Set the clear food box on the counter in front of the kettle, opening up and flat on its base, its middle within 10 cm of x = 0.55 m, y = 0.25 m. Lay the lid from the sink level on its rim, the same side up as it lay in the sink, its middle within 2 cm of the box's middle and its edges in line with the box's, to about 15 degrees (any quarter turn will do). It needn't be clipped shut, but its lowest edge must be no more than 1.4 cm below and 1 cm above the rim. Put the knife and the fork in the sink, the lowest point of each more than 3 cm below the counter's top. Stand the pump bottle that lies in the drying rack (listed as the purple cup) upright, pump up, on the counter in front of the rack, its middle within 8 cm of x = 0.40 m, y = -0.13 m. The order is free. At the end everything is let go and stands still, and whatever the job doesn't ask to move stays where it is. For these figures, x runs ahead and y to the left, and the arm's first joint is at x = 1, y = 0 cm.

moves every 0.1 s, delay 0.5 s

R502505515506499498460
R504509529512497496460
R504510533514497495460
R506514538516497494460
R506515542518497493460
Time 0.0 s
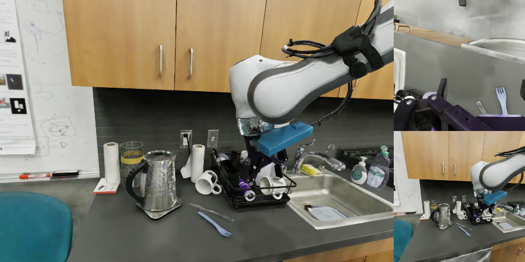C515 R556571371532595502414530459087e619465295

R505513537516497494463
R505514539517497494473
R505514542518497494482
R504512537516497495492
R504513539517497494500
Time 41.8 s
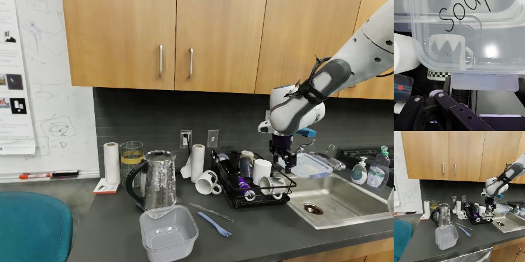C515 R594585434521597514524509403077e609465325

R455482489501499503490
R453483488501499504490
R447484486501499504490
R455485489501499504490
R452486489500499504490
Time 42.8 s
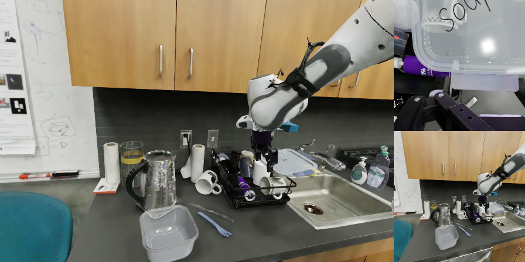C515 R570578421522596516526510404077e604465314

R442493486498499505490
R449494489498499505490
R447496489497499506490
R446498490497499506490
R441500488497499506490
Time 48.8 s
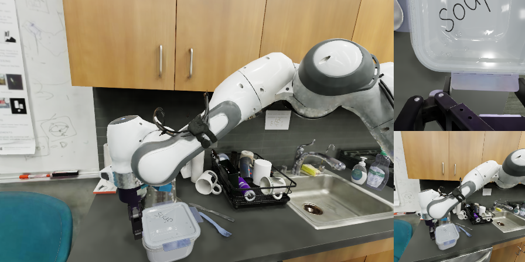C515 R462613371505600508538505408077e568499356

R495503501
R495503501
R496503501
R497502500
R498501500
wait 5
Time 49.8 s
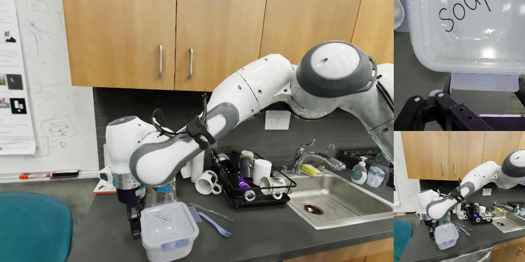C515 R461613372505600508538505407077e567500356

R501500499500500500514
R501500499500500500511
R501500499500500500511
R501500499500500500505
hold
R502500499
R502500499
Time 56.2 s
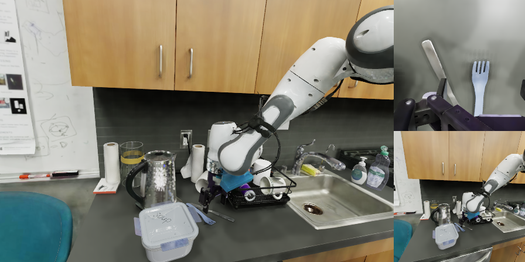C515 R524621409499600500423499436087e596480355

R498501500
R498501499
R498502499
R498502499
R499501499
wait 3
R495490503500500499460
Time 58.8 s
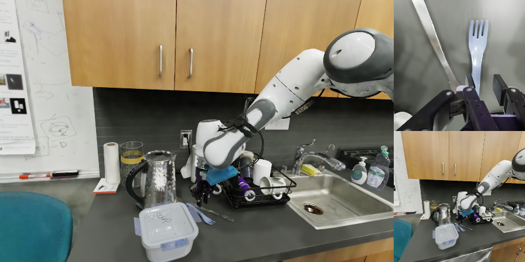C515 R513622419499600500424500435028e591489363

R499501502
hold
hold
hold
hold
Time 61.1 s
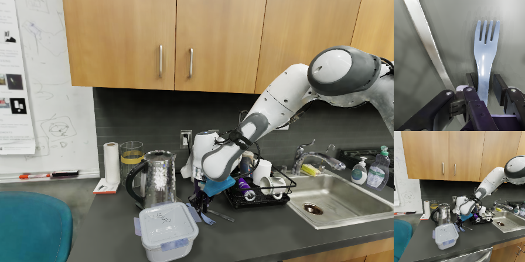C515 R513634420502600499424501435028e588496368

R497502501
R497502501
R497502501
R497502501
R497502500
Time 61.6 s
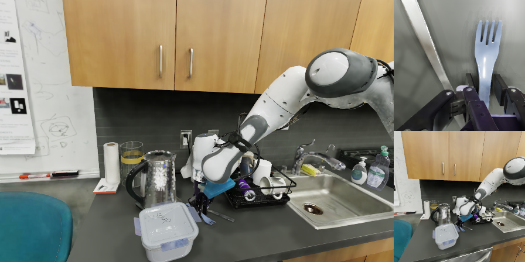C515 R513636420502600499424501435028e587497368

R498502500
R499502499
R500503499500500501472
R500503499500500501472
R500503499500500501474
R502503499500500500484
R502503499500500500487
R502503499500500500487
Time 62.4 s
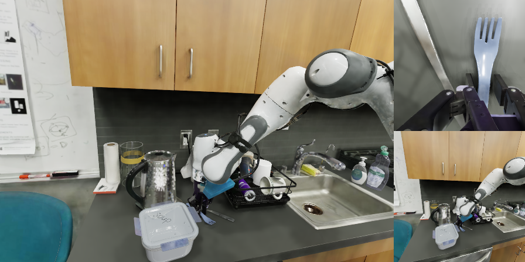C515 R512636420501600500424501435027e587497368

R502503499500500500487
R502503499
R502503499
R502503499
R503486499
R504469498
R515460494
R526453488498501499490
R540458479497501498490
R551466472496500498490
R556473468496500498490
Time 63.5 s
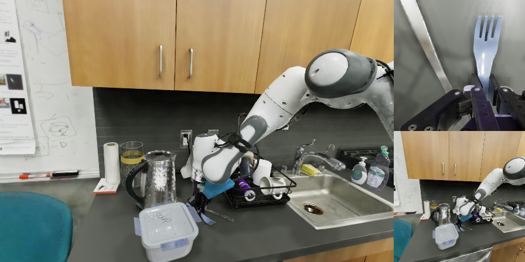C515 R512636421500600500424501435014e587496368

R547480470496499499490
R546483471497499499490
R545485471497499500490
R549486470
R540486475
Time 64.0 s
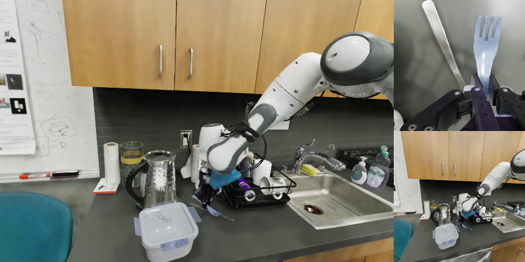C515 R519626420501600501423502436014e592488363

R543486475498499500490
R545487475
R549487474498500500490
R541488477
R543488478
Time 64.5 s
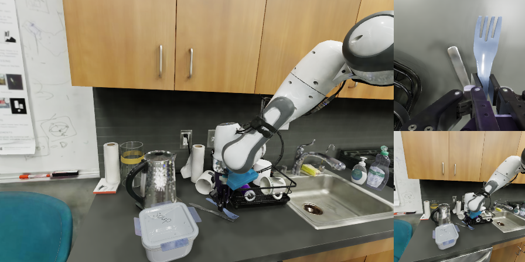C515 R534623414504600498422502437014e598481356

R544489478
R549490477499499500490
R541490480
R543490481
R545490482500500500490
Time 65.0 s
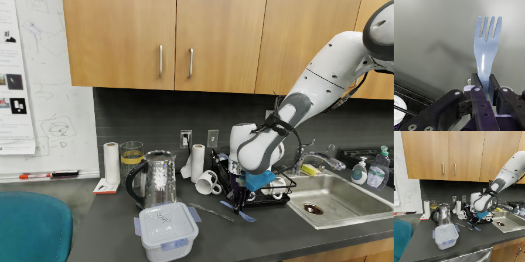C515 R549622409505600496422501438014e603475350

R550491481
R542492484
R545492486
R547493487500500500490
R552493488
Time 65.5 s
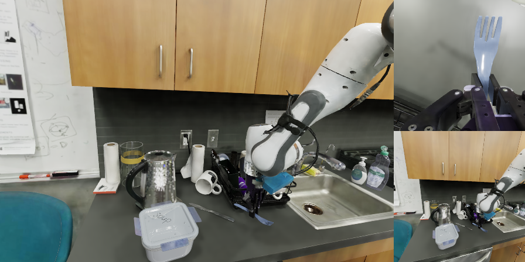C515 R563621404505600494422501438014e606471343

R544493490
R545494492
R546494493
R551495494501500500490
R542495494
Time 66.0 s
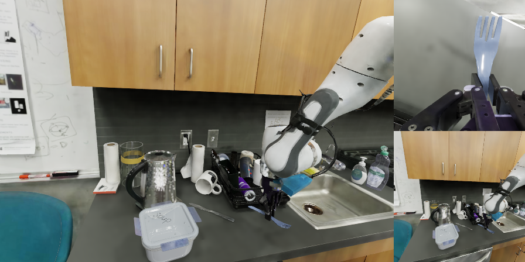C515 R577621401506600493421500439014e609469337

R543496497
R544497500
R549497503
R541497502
R541499505500499500490
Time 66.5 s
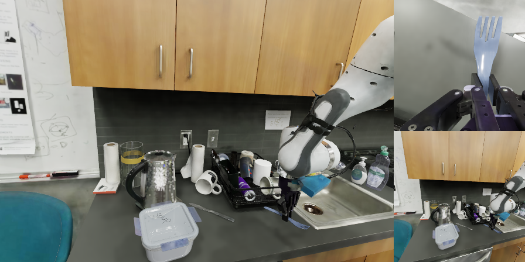C515 R593621401506600493420501440014e612467334

R540501509
R544502514
R536503513
R535506518500499500490
R534508522
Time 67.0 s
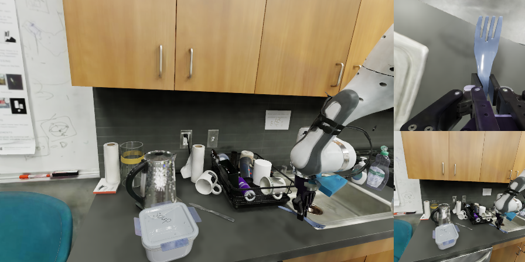C515 R608621403505600493419500441014e615467334

R537509527
R530508522
R530510525499499502490
R529512528
R531512533
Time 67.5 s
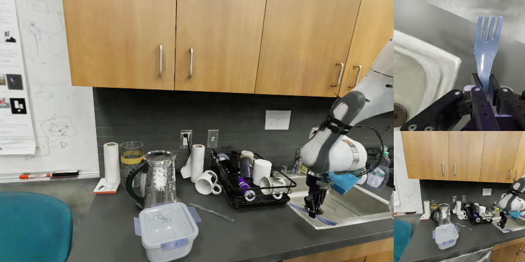C515 R621621408507600494419502442014e619468337

R525511527
R524512529499499501490
R523513531
R525514536
R521512529
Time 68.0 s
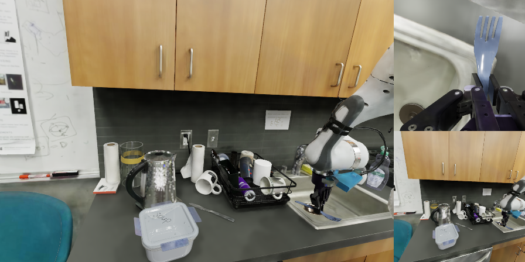C515 R632623418506600495418502443014e623471344

R520514531499498502490
R519515533499499502490
R520516537
R516513530499499502490
R515516532499498503490
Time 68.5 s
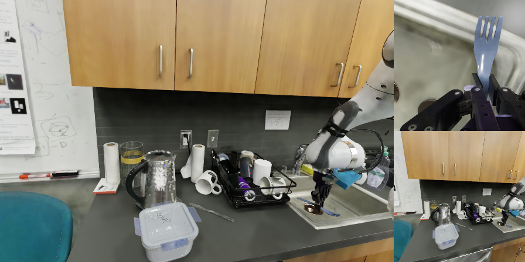C515 R640627430506600496418503443014e628477354

R514518535499498503490
R515519539499499503490
R512516532499499503490
R511519534499499503490
R510521535499499503490
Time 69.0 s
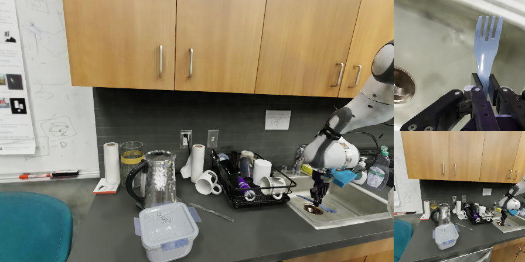C515 R647632442506600497417503444014e632485362

R511523539499499504490
R508519532499499504490
R507523533500499504490
R505526534500500504490
R505530537500500504490
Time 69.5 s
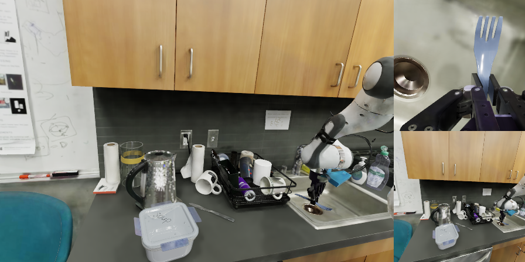C515 R651638455505600498417503444014e636494370

R502524530500500504490
R500528526500499504490
R498528521500499504490
R497527518500499505490
R497524515500500504490
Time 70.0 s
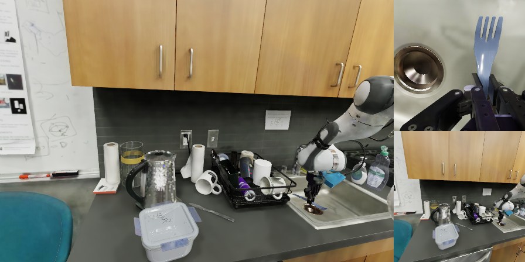C515 R655646466505600499417503444014e639505378

R498518513499500504490
R497514509499500504490
R497511506499500504490
R496509504499499504490
R496508502499499504490
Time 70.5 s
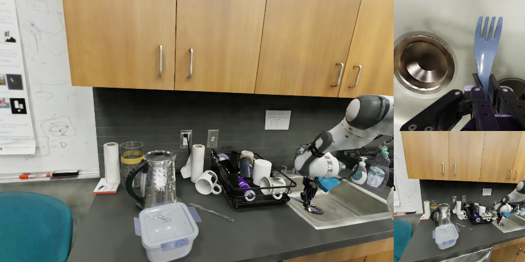C515 R657657474504600500417503444014e640518383

R496508502499499504490
R496508501499500504490
R496507501500500504490
R496504501500500504490
R496501502500500503490
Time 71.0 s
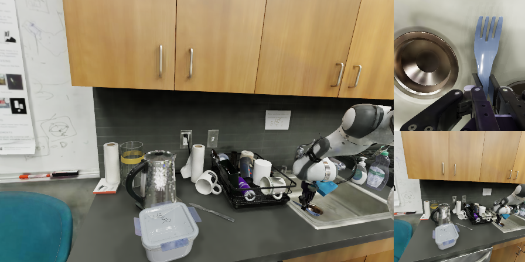C515 R657663476503600500417503445014e641525385

R496498502500500503490
R496498502500500503490
R496498501500500503490
R497498501500500503490
R497498501500500503490
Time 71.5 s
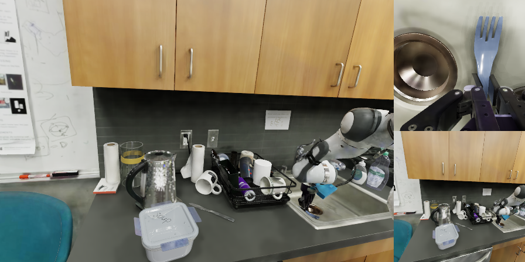C515 R657666476503600500417502444014e641527386

R497498501500500503490
R497498501500500503490
R497498501500500503490
R498498501500500503490
R498499500
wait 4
